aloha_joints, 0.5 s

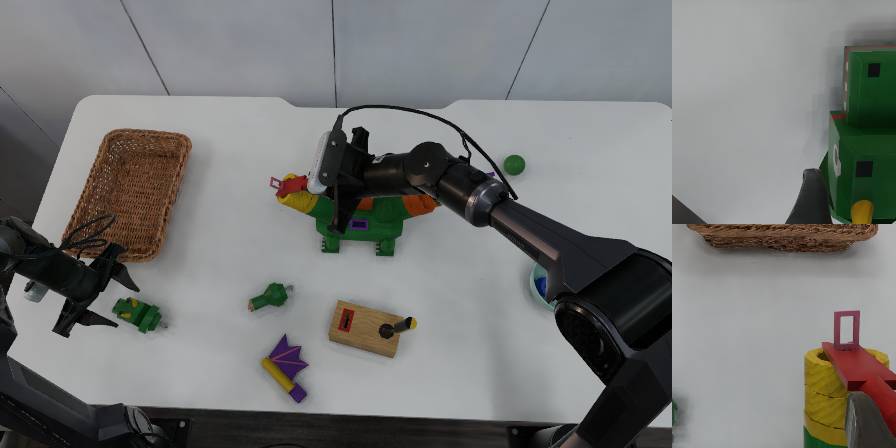R joints 33 109 -80 54 31 -89, 383 51 223, 30 73 -62, 95 -23 19, 18. L joints 34 108 -54 -15 56 -24, 229 404 67, -12 -32 -94, 93 -37 1, 61. Camera -3 -1 855, 44 3 -90, 1 -100 -3
[0.595, 1.892, -0.936, -0.264, 0.982, -0.416, 0.62, 0.577, 1.900, -1.397, 0.938, 0.532, -1.547, 0.18]

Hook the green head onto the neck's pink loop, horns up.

[0.591, 1.893, -0.936, -0.268, 0.994, -0.410, 0.62, 0.577, 1.900, -1.397, 0.938, 0.532, -1.547, 0.00]
